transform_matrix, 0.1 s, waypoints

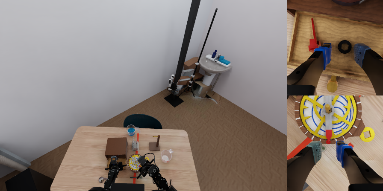R 229 -60 162, 35 36 -86, 73 -68 1, 24. L 282 158 33, 56 13 -82, 20 -98 -2, 36. Camera -54 -70 1204, 71 1 -71, 2 -100 1
right matrix: 0.587 0.729 0.352 0.229 0.635 -0.685 0.357 -0.060 0.502 0.014 -0.865 0.162; gripper: 0.024
left matrix: 0.805 0.203 0.557 0.282 0.156 -0.979 0.131 0.158 0.572 -0.018 -0.820 0.033; gripper: 0.036

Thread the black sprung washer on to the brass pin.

right matrix: 0.591 0.727 0.349 0.210 0.636 -0.686 0.353 -0.090 0.496 0.013 -0.868 0.153; gripper: 0.025
left matrix: 0.804 0.208 0.558 0.286 0.166 -0.978 0.125 0.157 0.572 -0.007 -0.820 0.023
